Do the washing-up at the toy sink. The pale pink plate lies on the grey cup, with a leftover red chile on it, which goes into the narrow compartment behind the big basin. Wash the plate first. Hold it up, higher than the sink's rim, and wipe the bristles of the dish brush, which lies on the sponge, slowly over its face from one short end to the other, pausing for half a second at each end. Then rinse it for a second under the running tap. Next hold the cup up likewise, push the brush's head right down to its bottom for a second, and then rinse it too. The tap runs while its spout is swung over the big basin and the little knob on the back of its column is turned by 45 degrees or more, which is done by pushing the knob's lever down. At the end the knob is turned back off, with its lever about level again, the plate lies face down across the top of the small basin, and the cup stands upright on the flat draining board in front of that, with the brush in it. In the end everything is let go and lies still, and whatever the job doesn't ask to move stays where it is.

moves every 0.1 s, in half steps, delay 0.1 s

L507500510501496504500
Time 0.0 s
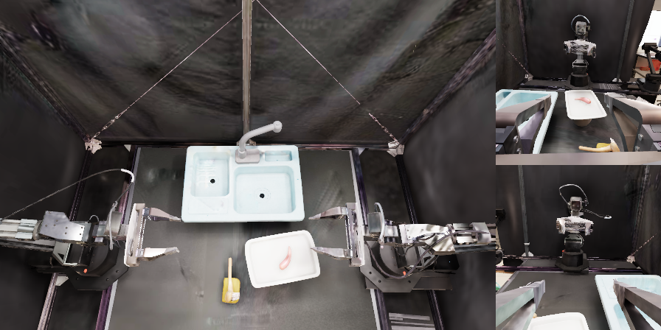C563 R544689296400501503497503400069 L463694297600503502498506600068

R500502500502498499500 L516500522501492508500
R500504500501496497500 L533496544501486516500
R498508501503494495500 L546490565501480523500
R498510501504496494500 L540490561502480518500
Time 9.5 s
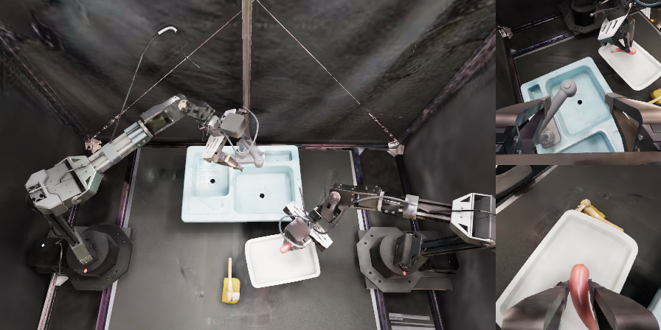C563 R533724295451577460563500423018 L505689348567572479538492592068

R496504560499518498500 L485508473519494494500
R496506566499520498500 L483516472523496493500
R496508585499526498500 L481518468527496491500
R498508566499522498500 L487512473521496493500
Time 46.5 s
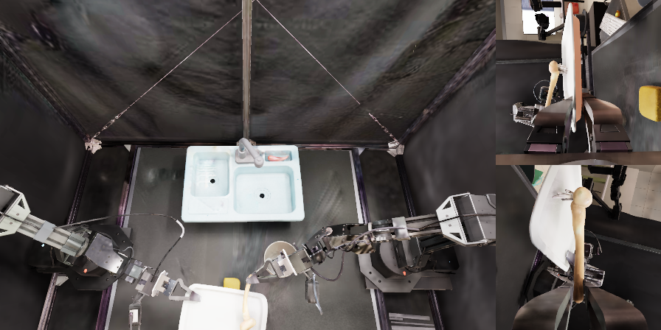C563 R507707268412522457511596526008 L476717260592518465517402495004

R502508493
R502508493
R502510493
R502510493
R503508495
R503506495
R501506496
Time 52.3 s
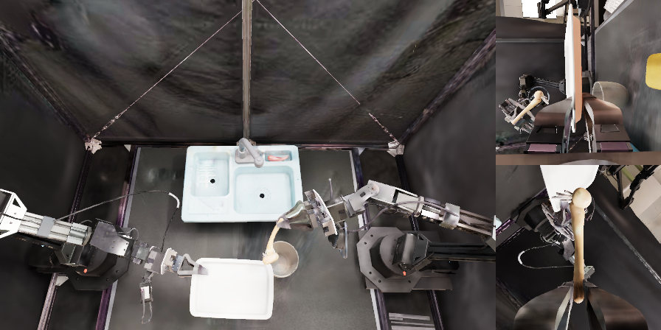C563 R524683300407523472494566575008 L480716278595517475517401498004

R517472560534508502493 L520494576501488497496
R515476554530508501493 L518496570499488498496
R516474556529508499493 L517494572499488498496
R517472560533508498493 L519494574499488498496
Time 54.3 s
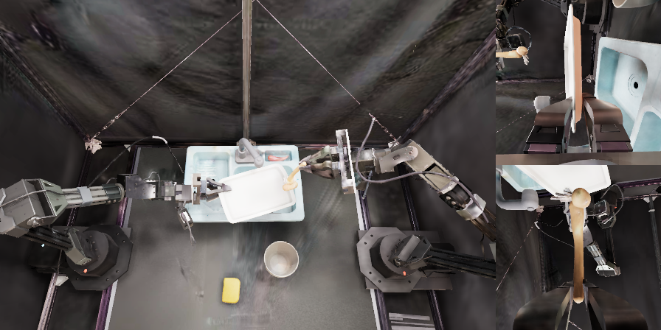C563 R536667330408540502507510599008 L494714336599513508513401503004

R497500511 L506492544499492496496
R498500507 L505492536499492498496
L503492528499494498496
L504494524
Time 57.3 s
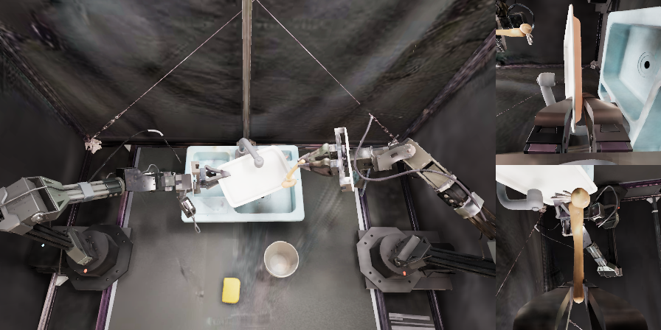C563 R536667332409540504508509599008 L491712345598510517510401504004

L435516441497502499497
L430518445
L427520450497502499497
L423528476497502499497
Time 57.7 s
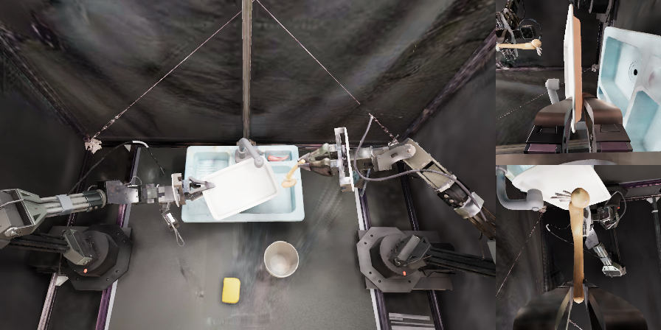C563 R536667332409540504508509599008 L480711335598508516507400503004

L420534500497502497497
L421534515
L433526532495500497497
L445522545495502497497
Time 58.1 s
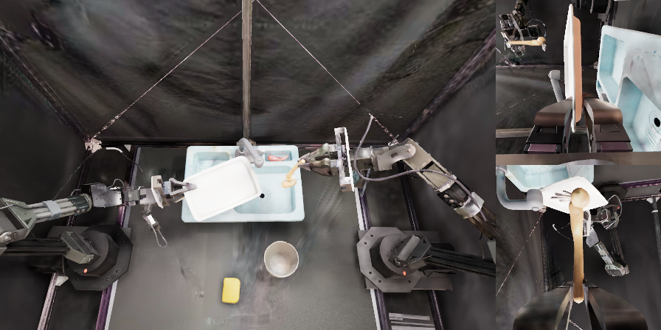C563 R536667332409540504508509599008 L467713337599504516503400501004

L451520556495502497497
L451500558494502496497
L451484551496504495497
L453480544497504497497
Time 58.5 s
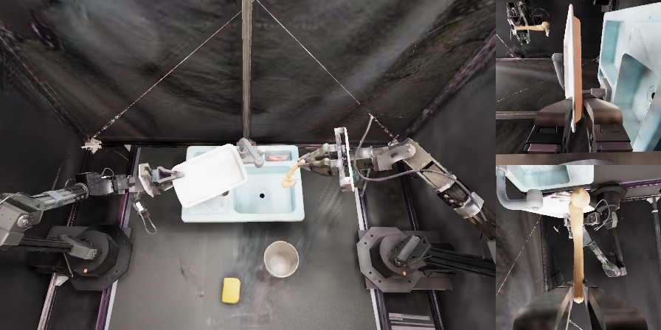C563 R536667332409540504508509599008 L458712347599500516500400501004

L461480529
L467480515496502499497
L482488504469502495497
L492500501443502491497
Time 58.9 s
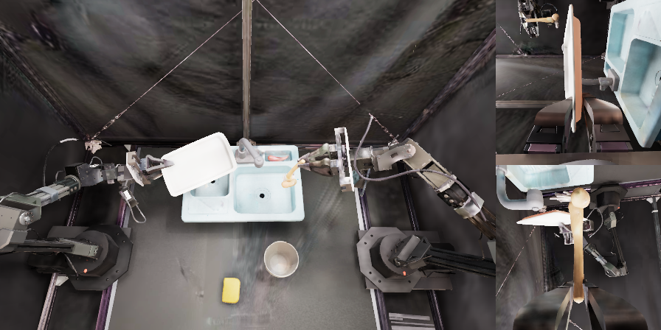C563 R536667332409540504508509599008 L451707352599498516498400504004

L499508498412502486497
L499510498392500484497
L500512500381500483497
L500512500379500482497
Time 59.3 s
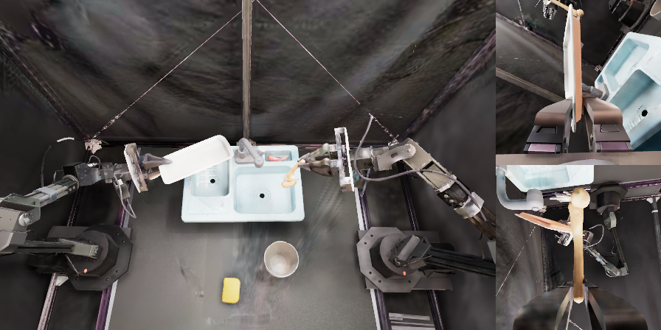C563 R536667332409540504508509599008 L450706352599498516489417555004

L500514500379500482497
L500514500381500481497
L500516500379500482497
L499516498379500482497
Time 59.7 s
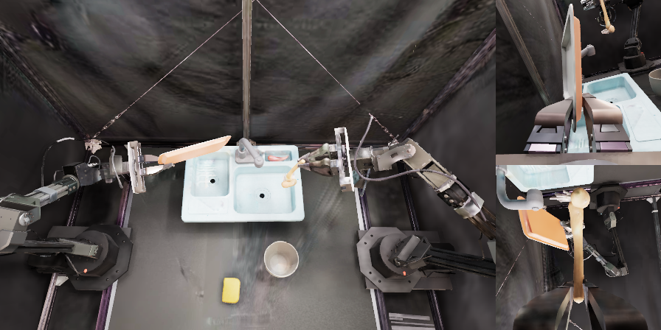C563 R536667332409540504508509599008 L450706353599498517483479596004

L501516496379502484497
L501516496379502484497
L500516494381502483497
L500516494383502483497
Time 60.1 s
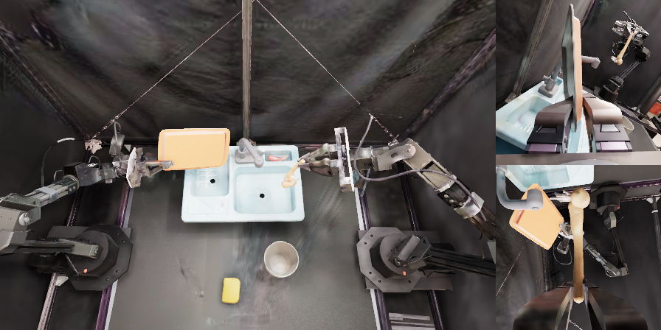C563 R536667332409540504508509599008 L450706354599499517487554583004

L500514494383500483497
L501514496381500483497
L503514495399502486497
L502514493419502490497
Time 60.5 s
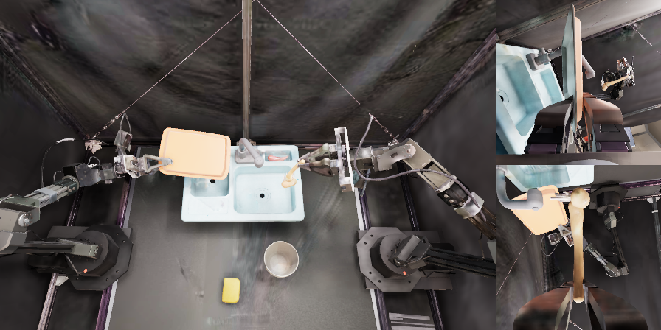C563 R536667332409540504508509599008 L450707354599500516496597524004

L502528493455502496497
L500540494481504500497
L501556496492504502497
L499560496494504502497
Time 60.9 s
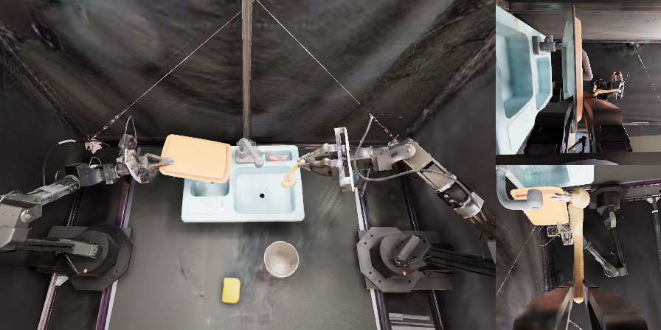C563 R536667332409540504508509599008 L450709353599500515500600498004

L497556497
L496550495
L498542494
L498534494
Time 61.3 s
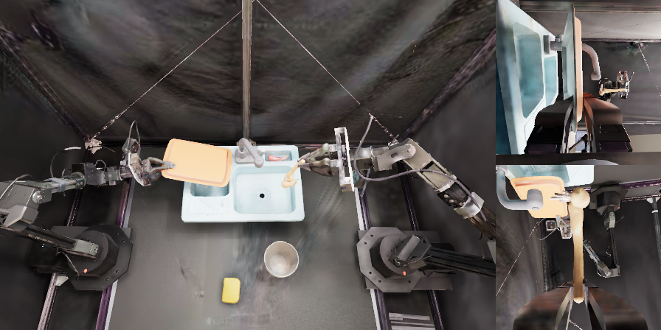C563 R536667332409540504508509599008 L450717354599500514500600497004

L498530492497502503497
L498528492
L499530492
L499530492
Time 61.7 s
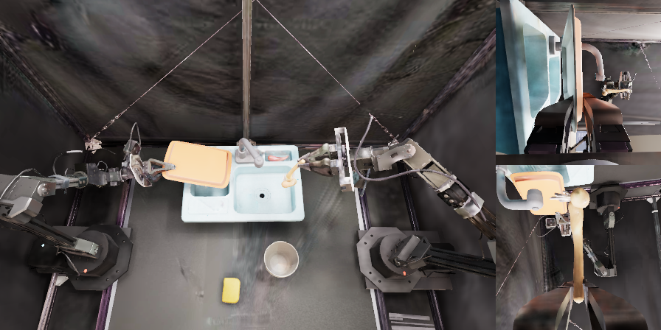C563 R536667332409540504508509599008 L450720354599501514500600497004

L498528492
L499522492
L499518492
L499514490
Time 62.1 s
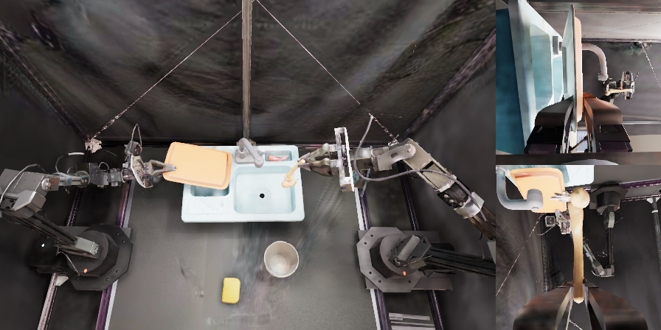C563 R536667332409540504508509599008 L450722354599501513499600497004

L499512490
L499512490
L499510492
L499506496
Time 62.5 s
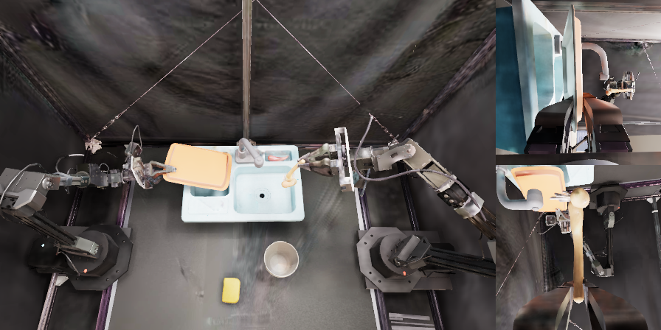C563 R536667332409540504508509599008 L450723354599501513499600496004

L499504498
hold
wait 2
L500506500
L500512500499500498497
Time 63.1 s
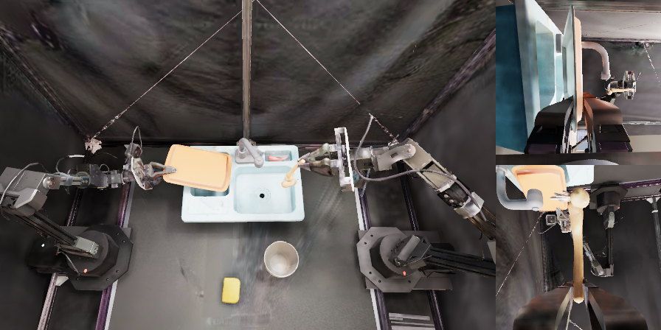C563 R536667332409540504508509599008 L450724353599502513499600496004

L498524501499500496497
L499530503498498494497
L499522503
L498518501
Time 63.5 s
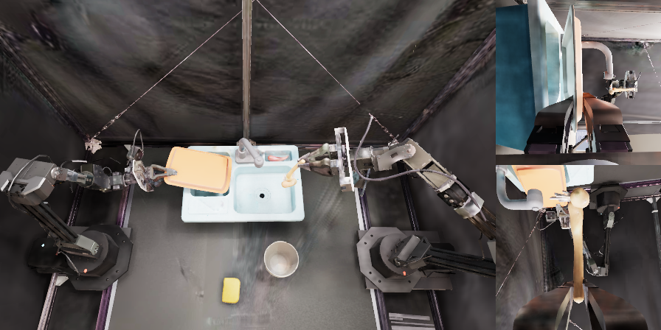C563 R536667332409540504508509599008 L449728353599500513501600496004

L498518501499498496497
L498518501
L499518503
L499518503497498499497
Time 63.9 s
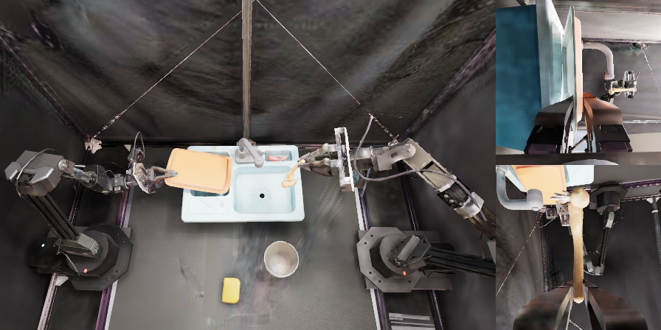C563 R536667332409540504508509599008 L449730353599497514504600496004

L498518501
L499520503497498499497
L500518500
L501512502
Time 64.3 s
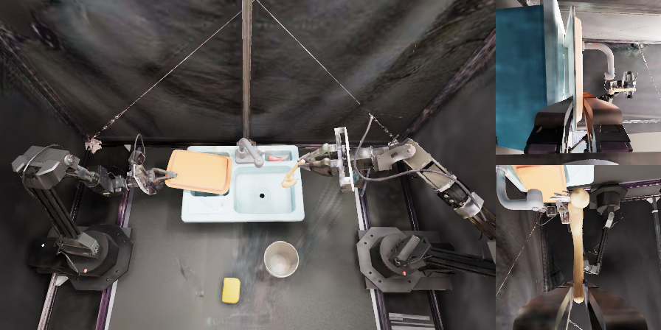C563 R536667332409540504508509599008 L449732353599495514506600496004

L501508502
L501506502
L501506502
L501506502
L501504502
hold
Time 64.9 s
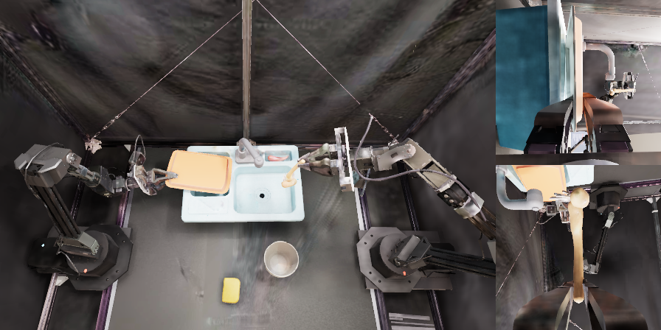C563 R536667332409540504508509599008 L449733353599495515506600496004

hold
hold
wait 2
L500504500500500500514
L499508498500500500514
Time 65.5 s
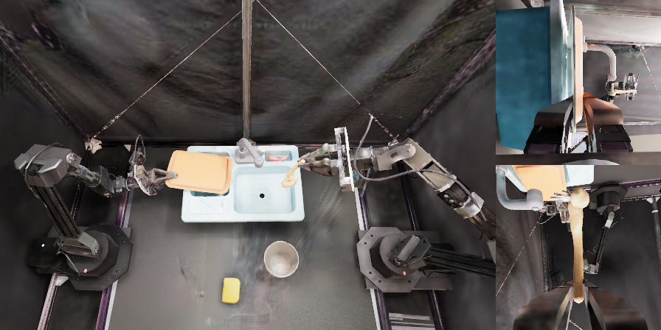C563 R536667332409540504508509599008 L449734354599496515505600495005

L499514498500500500511
L500514500
L500512500
L500508500
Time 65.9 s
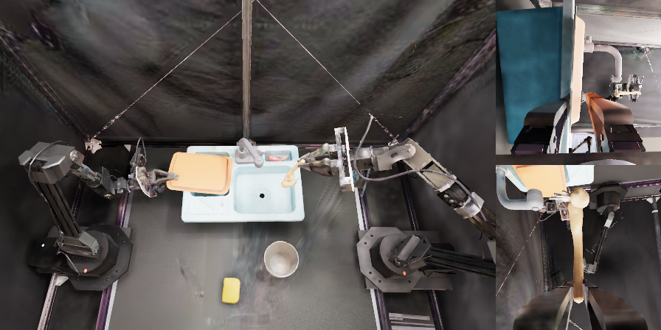C563 R536667332409540504508509599008 L449737353599498515503600493017

L500502500503502497528
L501496502505500496528
L501492502505500496516
L500492500
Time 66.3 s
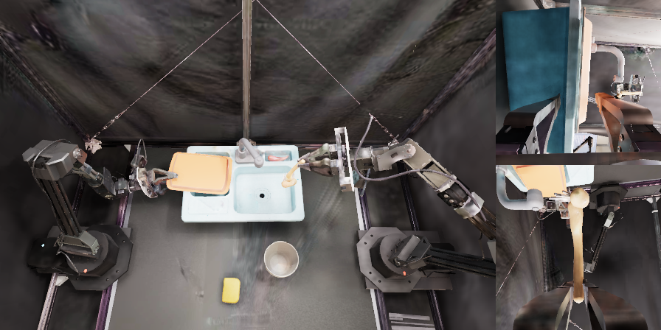C563 R536667332409540504508509599008 L449739353599498515503600493044

L500492500
L500492500
L500494500
hold
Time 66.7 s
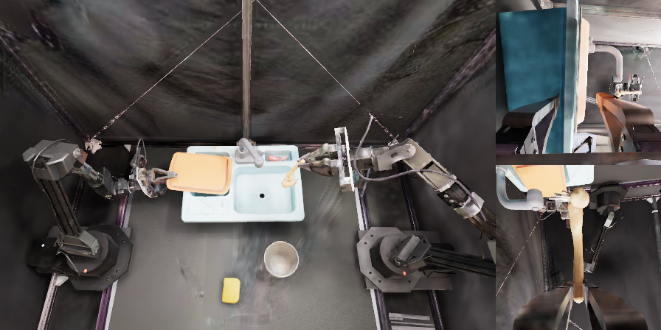C563 R536667332409540504508509599008 L449738354599497516504600494045

hold
L491500499
L482500497
L460502494
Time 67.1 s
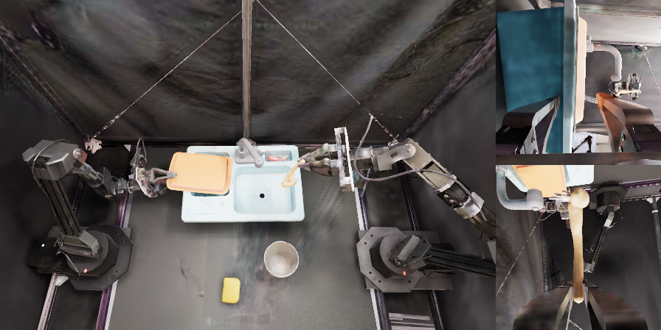C563 R536667332409540504508509599008 L448738353599496515504600495045

L443502491
L433504488
L432504484
L448500456494502508500
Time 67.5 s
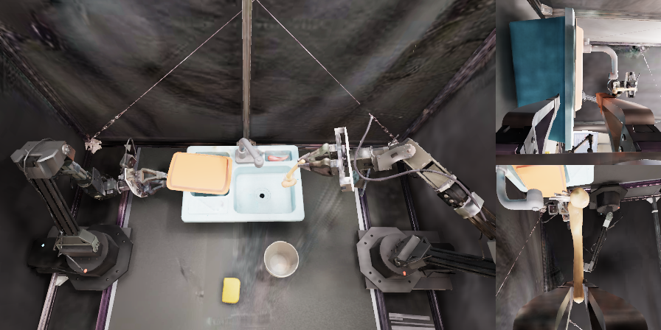C563 R536667332409540504508509599008 L439738353599496516504600496045

L462498432491502518500
L477496430492504520500
L492494429504508524500
L503492425513512527500
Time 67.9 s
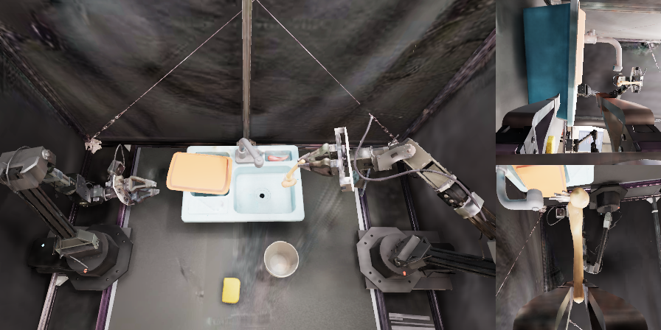C563 R536667332409540504508509599008 L432737344599506514495600495045

L512492431522518529500
L513492441526518528500
L517494448529522524500
L518496452530524522500
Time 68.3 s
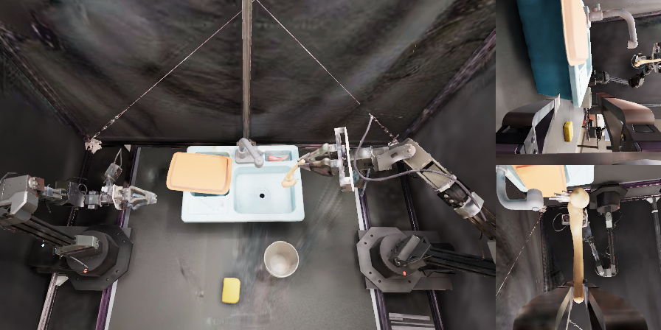C563 R536667332409540504508509599008 L434735334598520507479597511045

L520496458528526521494
L521496460527526519494
L522496464528528516500
L522494470528528516500
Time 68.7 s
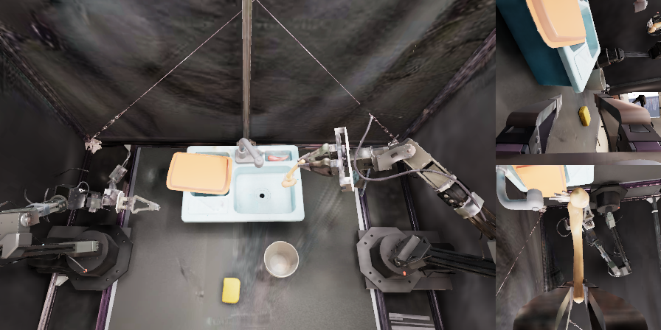C563 R536667332409540504508509599008 L437733326595532496472590534040

L523492474528530514500
L525490473527532512500
L528490474525534511500
L531490473525536511500
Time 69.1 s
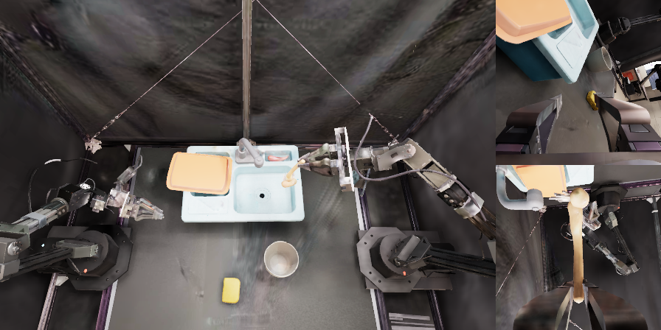C563 R536667332409540504508509599008 L441731321590541484474579555040

L534490474523536512500
L538488475522536510500
L542488474521536508500
L546488473523536507500
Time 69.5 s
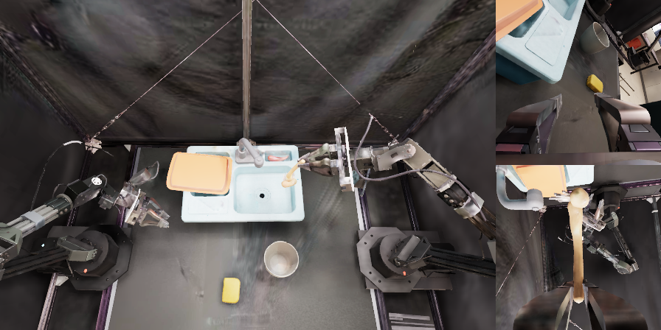C563 R536667332409540504508509599008 L447729315582549470484569571040

L550488472523538507500
L553488470521538506500
L562488470523536505500
L568488470522534503500
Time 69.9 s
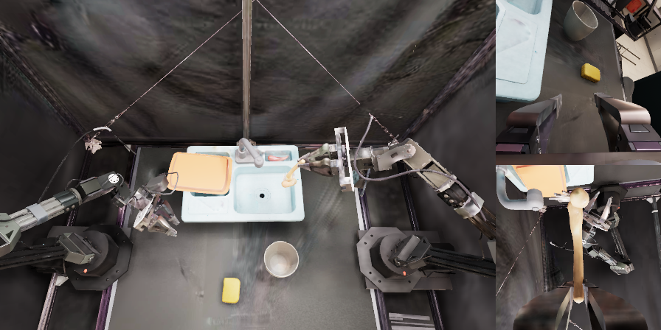C563 R536667332409540504508509599008 L455727309571557459501557582040

L576488467524532503500
L579488466523532501500
L564492477519522500500
L564494477516518499500
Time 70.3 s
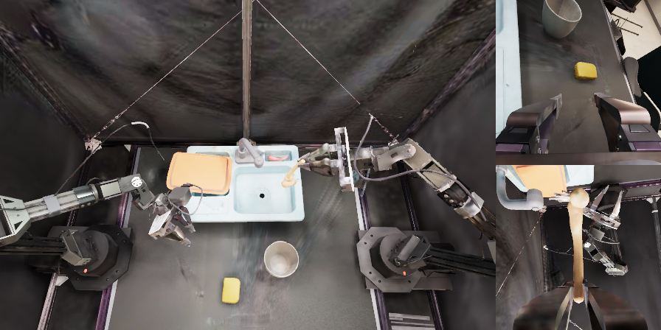C563 R536667332409540504508509599008 L467726302560565453519546587040

L572494477518516498500
L579492471520520496500
L583494469520518496500
L586496473517514495500
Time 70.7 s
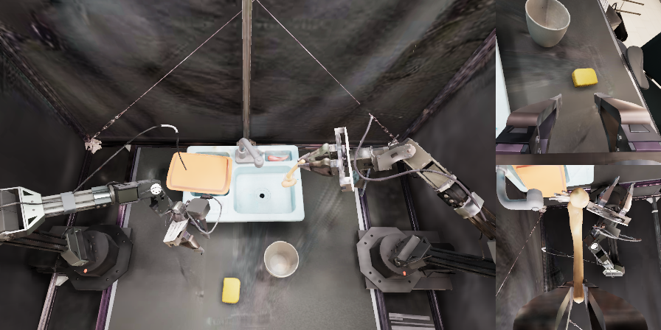C563 R536667332409540504508509599008 L478726297554570453531536588040

L588496472517512495500
L565496479513508494500
L567498479513506494500
L575500478512506492500
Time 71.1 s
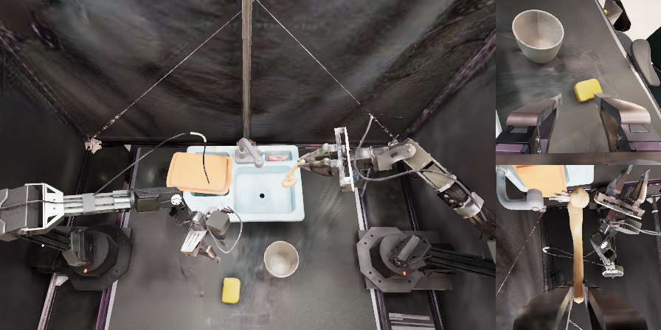C563 R536667332409540504508509599008 L489726292551573455539527588040

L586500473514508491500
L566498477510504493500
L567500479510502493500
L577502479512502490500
